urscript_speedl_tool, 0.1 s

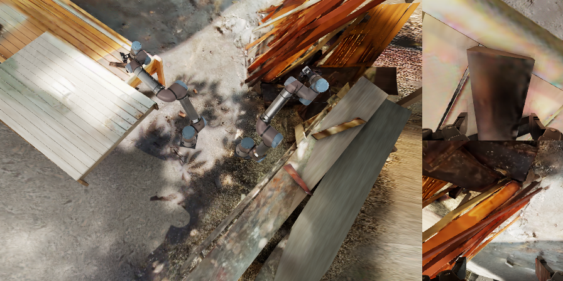R 820 1333 1083, 8 58 81, -93 34 -15, 88. L -622 1792 1425, -38 92 5, -15 -1 -99, 79. Camera 1822, 7 93 36, 100 -8 0

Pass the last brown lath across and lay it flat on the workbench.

speedl(in_tool([0.000, 0.000, 0.000, 0.00, 0.00, 0.00]), a=5) # right
rq_move(0) # right
speedl(in_tool([0.002, 0.005, 0.004, 0.00, 0.00, 0.00]), a=5) # left
rq_move(24) # left
